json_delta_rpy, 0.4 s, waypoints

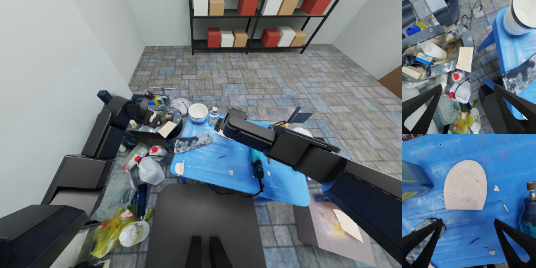R 513 -116 57, 12 -4 -99, -43 -90 -1, 99. L 561 274 112, 34 -16 -93, -42 -91 0, 99. Base. Camera 218 25 568, 50 0 -87, 1 -100 0

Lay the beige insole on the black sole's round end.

{"right": {"position": {"x": -2.8, "y": 7.1, "z": -14.1}, "rotation": {"roll": -0.8, "pitch": 0.1, "yaw": -0.4}}, "left": {"position": {"x": 0.0, "y": 0.0, "z": 0.1}}, "base": {"forward": 0.0, "left": -0.2, "turn_left": 0.0}}
